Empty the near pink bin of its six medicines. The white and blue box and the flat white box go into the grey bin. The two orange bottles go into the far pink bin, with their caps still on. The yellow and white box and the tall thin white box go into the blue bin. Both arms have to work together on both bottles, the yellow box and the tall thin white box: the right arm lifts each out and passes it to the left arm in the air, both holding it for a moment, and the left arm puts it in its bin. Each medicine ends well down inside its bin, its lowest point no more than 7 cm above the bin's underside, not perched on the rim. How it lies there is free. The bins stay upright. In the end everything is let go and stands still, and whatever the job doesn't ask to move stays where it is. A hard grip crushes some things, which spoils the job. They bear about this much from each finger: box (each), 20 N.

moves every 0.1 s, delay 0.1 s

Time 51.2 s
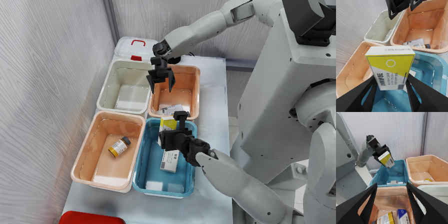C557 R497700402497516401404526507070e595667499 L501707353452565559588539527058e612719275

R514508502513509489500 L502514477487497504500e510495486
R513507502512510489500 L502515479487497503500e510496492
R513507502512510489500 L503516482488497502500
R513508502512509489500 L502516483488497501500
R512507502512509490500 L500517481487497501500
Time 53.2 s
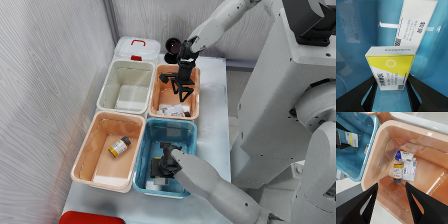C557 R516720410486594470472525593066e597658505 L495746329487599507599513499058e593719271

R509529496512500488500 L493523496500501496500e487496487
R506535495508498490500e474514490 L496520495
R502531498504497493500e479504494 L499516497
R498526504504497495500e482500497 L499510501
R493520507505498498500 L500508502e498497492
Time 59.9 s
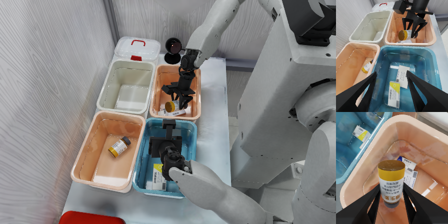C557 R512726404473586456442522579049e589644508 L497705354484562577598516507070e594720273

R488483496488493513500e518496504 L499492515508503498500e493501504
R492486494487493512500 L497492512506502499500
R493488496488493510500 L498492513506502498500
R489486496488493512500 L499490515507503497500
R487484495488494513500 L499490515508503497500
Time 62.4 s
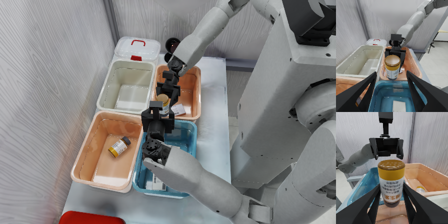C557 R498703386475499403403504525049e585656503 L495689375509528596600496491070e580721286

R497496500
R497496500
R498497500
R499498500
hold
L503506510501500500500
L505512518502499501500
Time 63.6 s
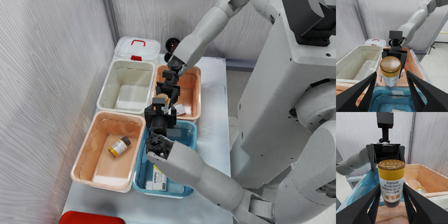C557 R497702386475498403403504525049e585656503 L498693384509526596600496492070e583722291

L500501508
L499501506
L499501507
L499501507
L500501508
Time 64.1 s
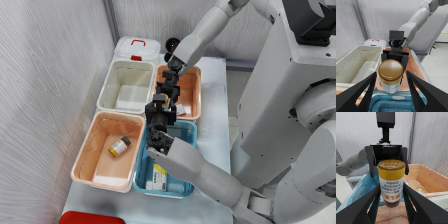C557 R497702386475498403403504525049e585656503 L498694388509526596600495492070e583722293

L500501507
L499501504500500500494
L499500502500500500494
L499500500500500501488
L500499500500500501488
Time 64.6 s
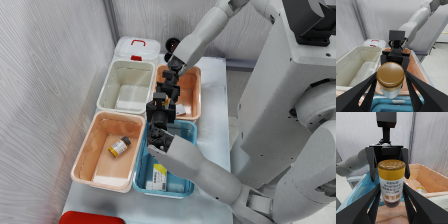C557 R497702386475498403403504525049e585656503 L498695389509526596600495492060e583722294

L500499500500500501488
L500500500500500500490
L500500500500500500493
L500500500500500500494
L500500500500500500494
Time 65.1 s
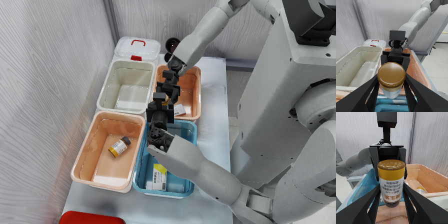C557 R497702386475498403403504525049e585656503 L498695389509526596600496492050e583722294

L500500500500500500504
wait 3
R500500500500500500518
R500500500500500500518
R500501500500500500513
hold
hold
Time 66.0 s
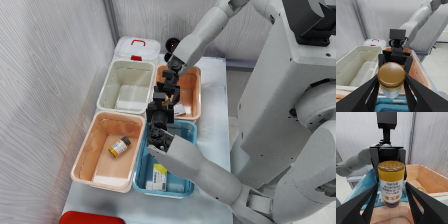C557 R497701386475498403403504525066e585655504 L498695389509527596600496492050e583722293

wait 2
R503501511 L499497490
R506501523 L499494480
R507503533503502497500 L491495471497499502500
R507507538507504495500 L483497467495498504500
R507506530507503495500 L485499474495498504500
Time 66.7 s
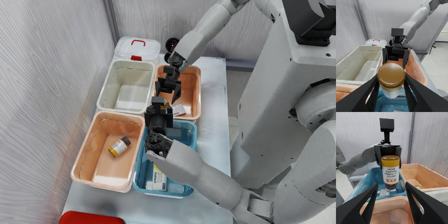C557 R499702397473503404404506527066e590651506 L494693379507530595600498493050e580721288

R506505517507503494500 L479499479493497505500
R503506509509504491500 L474503480491497507500
R503504505508503492500 L473502482491498507500
R502504505509504493506 L470505482489497507500
R500507506511505491506 L467507482488497508500
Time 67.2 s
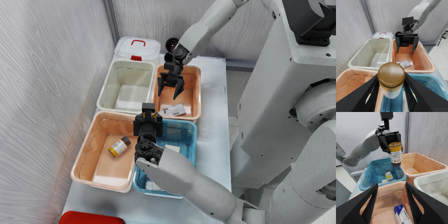C557 R500706401468519407407514534068e595646509 L483694371499542591600507498050e572719281

R502504503509503492500 L473505486490497507500
R501503502509503493500 L473506486490498506500
R500506502511505491500 L470509486488498507500
R500503502508503493500 L474507488490498506500
R500502502508503493500 L475509486490498506500
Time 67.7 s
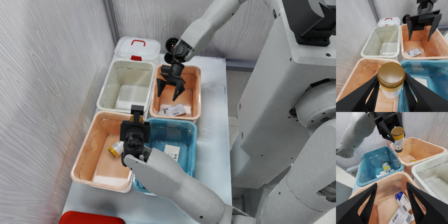C557 R500709401467539414412521543070e596643510 L470700365491558581599517499050e561714274

R500506503511505491500 L472515486488498506500
R500502501508504494500 L476513488490498505500
R501500502508504494505 L476512488489498505500e482488486
R501504505511507491505 L475517487486498506500e480486486
R502501503507504494500 L478513488489498505500
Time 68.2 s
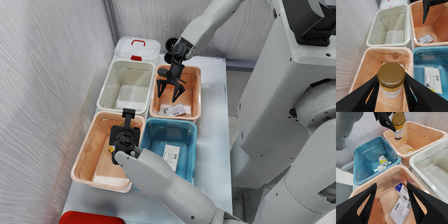C557 R500713403467559427421525556074e595642510 L458709360483573566597526496050e552709270

R503500504507504494500 L478513488490498504500
R505504508512507491500 L476520488486499504500
R504500505508505494500 L481513491489499504500
R505498504507504495500 L483512491489499503500
R507503510511508492500 L481518490486499504500
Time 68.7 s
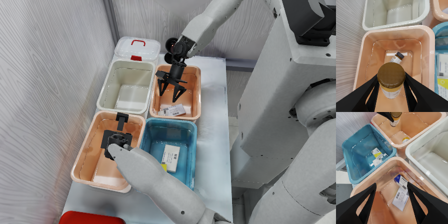C557 R502715407468575442431524569074e594641510 L450718356478583550595530492049e544704267

R510503513513509491505e502502500 L479525488483499504500
R512502511512509491505e501503499 L481525487483498503500
R516510513512510490500 L484525485482498502500
R520514511512509489500 L486524485482499502500
R514513510512509490500 L489526482483500502500
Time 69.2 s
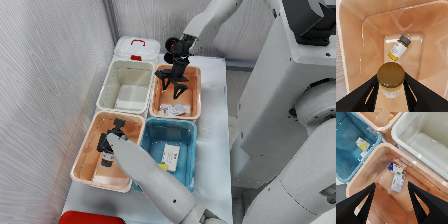C557 R507718415472590468450515585078e593643509 L443733351474594523594530482049e538701267

R513515507512509491500 L492528480483500502500
R512521505511509492500 L495531480486499501500
R512527503510509491500 L495531482488499501500
R509520500506505494500 L497520489493500501500
R504523499505504496500e484507495 L494513494
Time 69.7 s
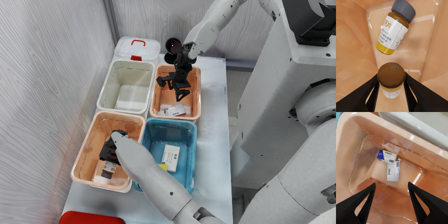C557 R511728418481597487464506593078e588648507 L443748343474597503594526476049e536699268

R503527502506505496500e483506494 L493510499
R499525502506505497500 L496514499
R495516498503503499500 L499513500
R499515498 L499511500
R501515500 L499508500
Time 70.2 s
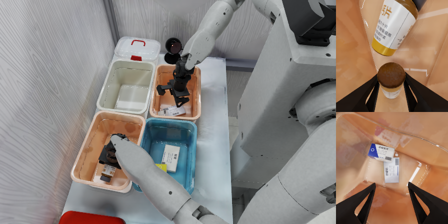C557 R512739419485599495471500596078e581651504 L441753343473596503593527476049e537700269

R501513500e493499498 L499506500
R501511499e493498499 L499505500
R495505500 L498504500
R491502501 L499504501
R497506500 L499504500
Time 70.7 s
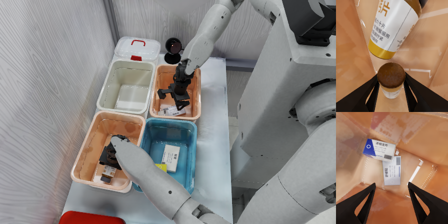C557 R512744419486599495471500596078e580652503 L440755343473596503593527477049e537701270

R499508500 L499504500
R499505500 L499503500
R502503500
R502502500
hold
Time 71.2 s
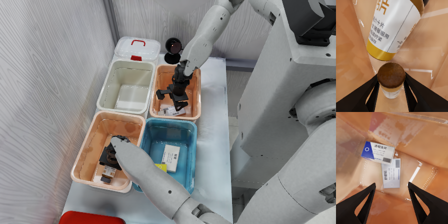C557 R512745419485599495471500596078e579653503 L440756344472596503593528476049e537701271

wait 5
R501509500501499500500 L500500500500500500519
R503518500 L500500500500500500519
R504525499500498499500 L502488500500500500512
R503526498 L504476499
R499520500501499499500 L505465500501499501500
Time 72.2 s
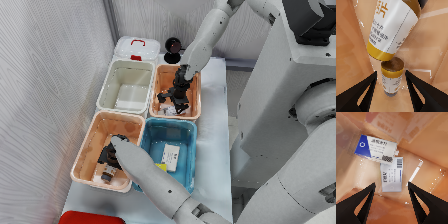C557 R513754418485599495468500595078e579656502 L442753345473596504593527475066e537700270

R498515500 L503461499501498502500
R498512499e501510496 L503463499
R499511499e503510497 L504466507504497504506
R502511499 L505467513508495507506
R502509499 L508470516510496508500
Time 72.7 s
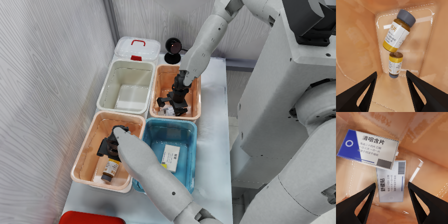C557 R512760418486599496468500595078e578660500 L443731348464593511592537484071e537699266

R499504500 L511473512509499503500
L512475508508501500500e509507501
L507475504506501500500e507506503
L504478503505500500500
L507486504504502498500
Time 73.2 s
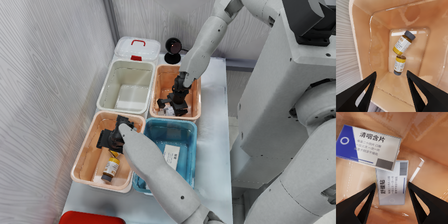C557 R512761418486599496468499595078e578661499 L446719351463590521591540488071e540701266

L506488504504502498500
L504490501502502498500
L501491499
L501492499501501499500
L501490500502501499500
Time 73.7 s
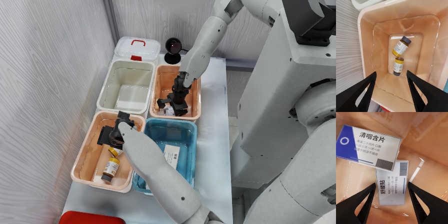C557 R512761418486599496468499595078e578661499 L448715353466590526591538487071e539700266

L502491499502502499500
L501491498
L500494498
R500500500500500500495 L500497499
R500500500500500500495
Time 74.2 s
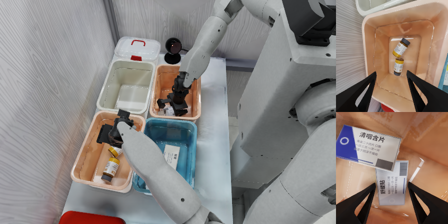C557 R512761418486599496468499595075e578661499 L448713353467590528591538486071e539700265

R500500500500500500492
R500500500500500500492
R500500500500500500492
R500500500500500500492
R500500500500500500494
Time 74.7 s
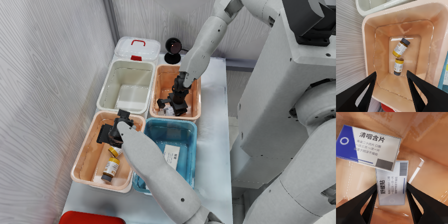C557 R512761418486599496468500595061e578661499 L448713353467590528591538486071e539700265

hold
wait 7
R504500503
R507499505
R512499508
R515500511
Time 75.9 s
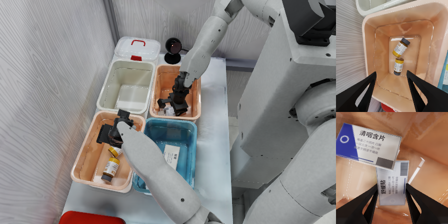C557 R514761419486599496467500595060e579660500 L448713353467590528591538486071e539700265

R513500511
R510499509
R507489505
R504478503
R501462502
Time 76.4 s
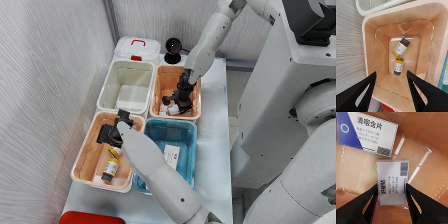C557 R520758421487599495467500595060e583656503 L448713353467590528591538486071e539700265

R494450503
R488444503
R487444502500500502500
R484448501500500503500
R482451500500500503500
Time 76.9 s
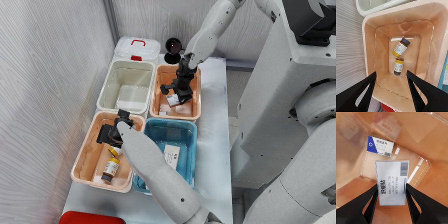C557 R514731422486599496468500595060e585648506 L448713353467590528591538486071e539700265

R488471501
R495488500
R501499502
R503501501
R502500502
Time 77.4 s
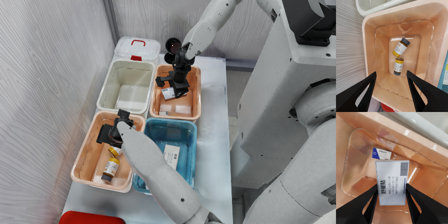C557 R511726422483599496468499595060e584645507 L448713353467590528591538486071e539700265

R502500501
hold
hold
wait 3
R489487497499501503500
R477473494497501506500
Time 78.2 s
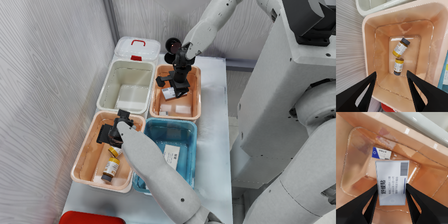C557 R510724421483598495468499595060e583645507 L448713353467590528591538486071e539700265

R467472494497500506500
R461477496498500506500
R462485496498500504500e476491496
R476491495498500502500e481489497
R469488497499500503500e479489496
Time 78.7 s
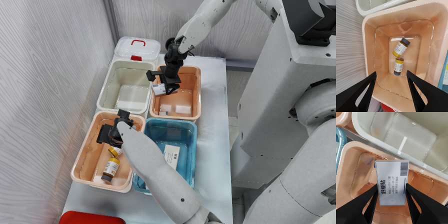C557 R499717420478597492468501595060e578643506 L448713353467590528591538486071e539700265

R457485498499501505500
R453485497499501505500
R473492496
R475495496499499502500
R468495496e478494493
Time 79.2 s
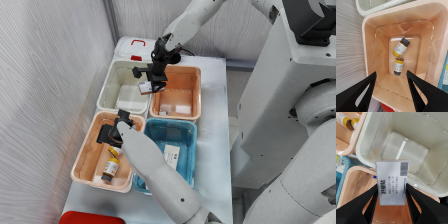C557 R484713419474596490469501595060e569641503 L448713353467590528591538486071e539700265

R457495499500500503500e473493490
R468491497500500503500
R469496497500499503500
R468505497
R461510500
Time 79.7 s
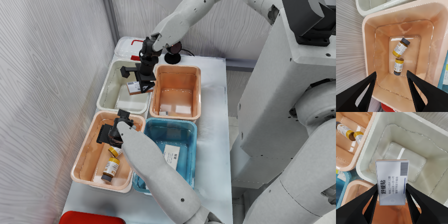C557 R468713420471595490468501595060e560641499 L448713353467590528591538486071e539700265

R469518495500498500500
R476527494500497500500
R480532496501497499500
R487536498501497497500
R492537497501497497500
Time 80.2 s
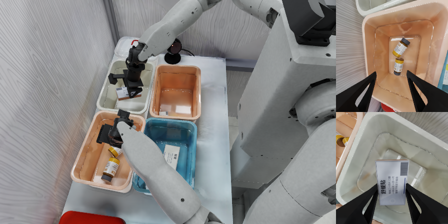C557 R456726419472595489464500593060e552646493 L448713353467590528591538486071e539700265

R495537497502497497500
R497523497501498498500
R497523496501498498500
R497529496501498498500
R495534498502498498500
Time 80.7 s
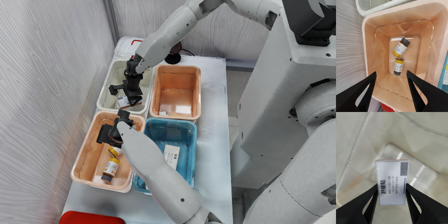C557 R455740420477597491461499592060e548651488 L448713353467590528591538486071e539700265

R500523496
R499519496
R496518497
R494518499
R496515496
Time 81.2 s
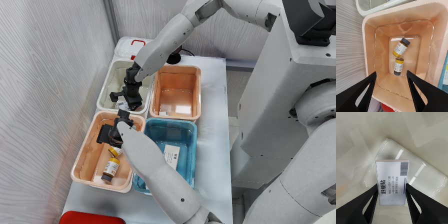C557 R455752419479597491460500591060e546656484 L448713353467590528591538486071e539700265

R499512495e499512493
R497509496e500511494
R498509497
R498509498
R497507497
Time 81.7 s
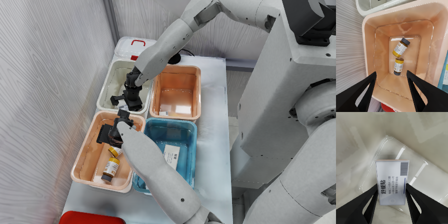C557 R455757419479597491460500591060e545659482 L448713353467590528591538486071e539700265

R496507497
R497508497
R499506498
R499502498
R497499498
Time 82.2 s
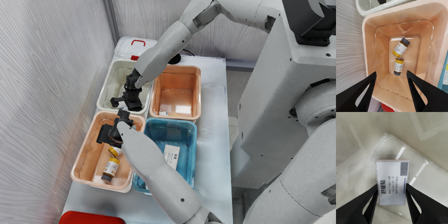C557 R455759418479597491459500591060e545660481 L448713353467590528591538486071e539700265

R497499498
R497499498
R498499498
R498499499
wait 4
R500500499500499500519
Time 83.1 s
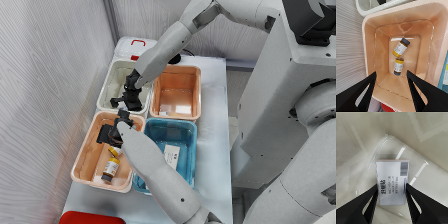C557 R454759418479597491459500591063e544660481 L448713353467590528591538486071e539700265

R500500499500499500519
R500500500500500500512
hold
hold
hold
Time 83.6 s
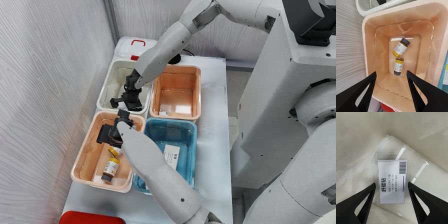C557 R454759418479597491459500591078e545659482 L448713353467590528591538486071e539700265

hold
R502488501
R503475502
R505456502499499501500
R501443505498499503500
R503437504496497506496
R506438503495495507500
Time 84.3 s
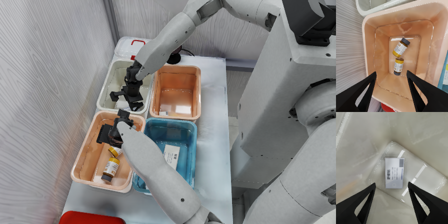C557 R456740417476596487456501590077e550652489 L448713353467590528591538486071e539700265

R517442501494490508494
R523446501494487509500
R531457501495486509494
R535468502497485509495
R538482500498484507494
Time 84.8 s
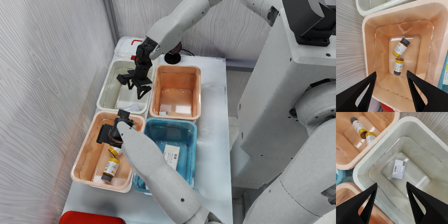C557 R470715414467589469433501574067e564641501 L448713353467590528591538486071e539700265

R538490499499484506500
R525494501500490504500
R525496499500490504495e525502508
R529497497500486506495e528504508
R530502495500488503500
